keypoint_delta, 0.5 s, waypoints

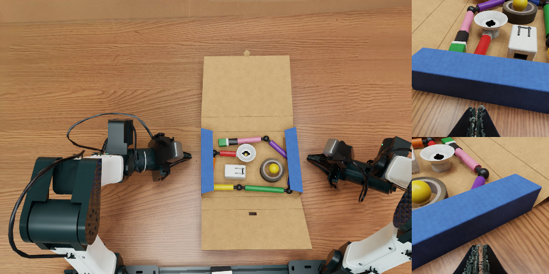R 265 862 268, -79 43 44, 47 -4 88, 0. L -58 855 272, 89 41 18, 19 3 -98, 0. Camera 895, -1 93 36, 100 1 0

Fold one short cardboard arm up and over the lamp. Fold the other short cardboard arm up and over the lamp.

R499503500498496498498497498 L503507499501499491500500500
